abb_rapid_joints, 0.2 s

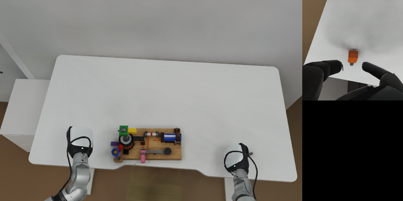R joints -21 -73 88 20 -32 27 -31, 296 -418 45, 28 -55 -79, 87 49 -3, 34, tips -11 87 192, -12 137 196, -17 98 120, -37 101 116, -58 103 121. L joints -10 78 -33 -42 67 44 -51, 336 249 169, 34 37 -86, 94 -17 30, 34, tips -6 79 199, -5 128 203, 5 92 124, 26 97 121, 46 101 126. Camera -3 -30 1193, 45 0 -89, 0 -100 0
T_ROB_R: MoveAbsJ [-20.5,-73.4,88.0,20.2,-31.7,26.6,-30.8], vmax, fine, tool0;
T_ROB_R: g_MoveTo 33.6;
T_ROB_R: Set_thumb [-10.8,86.8,192.3];
T_ROB_R: Set_index [-12.0,137.3,195.9];
T_ROB_R: Set_middle [-16.9,97.9,120.2];
T_ROB_R: Set_ring [-37.5,100.9,116.2];
T_ROB_R: Set_little [-57.9,102.8,120.6];
T_ROB_L: MoveAbsJ [-10.1,78.1,-33.2,-42.2,66.7,44.3,-51.3], vmax, fine, tool0;
T_ROB_L: g_MoveTo 34.4;
T_ROB_L: Set_thumb [-5.7,78.9,199.1];
T_ROB_L: Set_index [-4.7,128.3,203.4];
T_ROB_L: Set_middle [5.2,91.9,124.5];
T_ROB_L: Set_ring [25.5,97.3,121.3];
T_ROB_L: Set_little [45.6,100.6,125.9];

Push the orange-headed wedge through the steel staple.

T_ROB_R: MoveAbsJ [-20.5,-73.4,88.0,20.1,-31.7,26.6,-30.8], vmax, fine, tool0;
T_ROB_R: g_MoveTo 40.2;
T_ROB_R: Set_thumb [-10.9,87.4,192.1];
T_ROB_R: Set_index [-12.0,137.2,195.8];
T_ROB_L: g_MoveTo 39.2;
T_ROB_L: Set_thumb [-5.7,79.4,198.9];
T_ROB_L: Set_index [-4.7,128.1,203.3];
